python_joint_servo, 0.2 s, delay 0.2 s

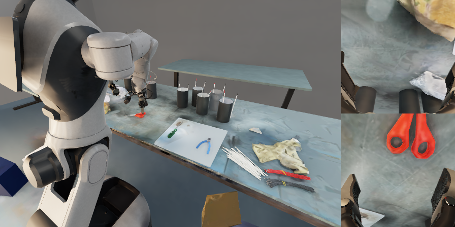R joints -168 110 119 -58 -15 -41 21, 405 46 59, 0 -1 -100, 81 59 -1, 100. L joints -35 -42 66 -101 134 -25 35, 370 340 136, 0 0 -100, -8 100 0, 120. Camera -315 -642 592, 73 46 -50, 52 -85 -1
right.servo_j([-2.928, 1.918, 2.071, -1.018, -0.263, -0.724, 0.368])
right.gripper.move(0.100)
left.servo_j([-0.611, -0.738, 1.144, -1.757, 2.332, -0.433, 0.610])
left.gripper.move(0.120)

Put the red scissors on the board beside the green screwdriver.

right.servo_j([-3.028, 1.964, 2.125, -0.847, -0.204, -0.777, 0.479])
right.gripper.move(0.102)
left.gripper.move(0.121)
